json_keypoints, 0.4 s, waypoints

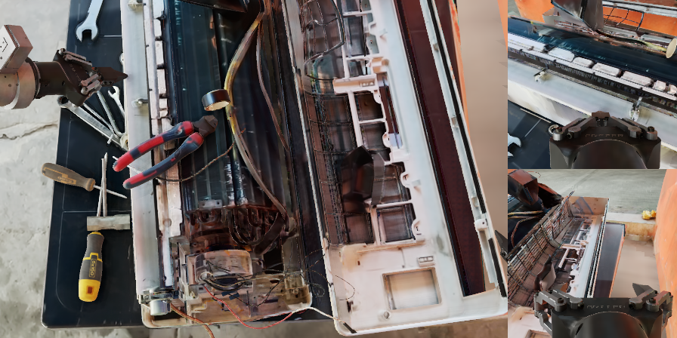R 304 -338 221, 80 22 -56, 27 -96 0, 102. L 578 254 139, 37 -64 -67, -86 -51 0, 0. Camera 92 46 1063, 33 0 -94, -1 -100 0
{"right": {"points": [208.8, -364.9, 288.2, 288.1, -279.7, 220.7, 320.5, -397.1, 220.4]}, "left": {"points": [532.7, 331.0, 220.0, 568.9, 249.2, 139.4, 586.2, 259.4, 139.4]}}

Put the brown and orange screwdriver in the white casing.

{"left": {"points": [531.8, 333.5, 245.8, 567.7, 251.6, 165.2, 585.0, 261.7, 165.1]}}
